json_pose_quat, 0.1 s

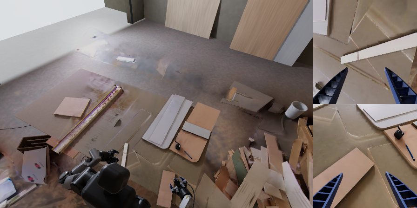R 363 -345 154, 52 57 -63, 82 -53 20, 91. L 318 267 139, 48 -26 -84, -88 -16 -45, 78. Camera -96 -379 1641, 61 30 -74, 44 -90 0
{"right": {"position": [0.363, -0.345, 0.154], "rotation": [0.120, -0.772, -0.468, -0.412], "gripper": 0.091}, "left": {"position": [0.318, 0.267, 0.139], "rotation": [0.066, -0.710, 0.643, -0.278], "gripper": 0.078}}

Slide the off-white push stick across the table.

{"right": {"position": [0.344, -0.354, 0.135], "rotation": [0.129, -0.749, -0.547, -0.351]}, "left": {"position": [0.312, 0.250, 0.122], "rotation": [0.089, -0.624, 0.745, -0.217], "gripper": 0.077}}
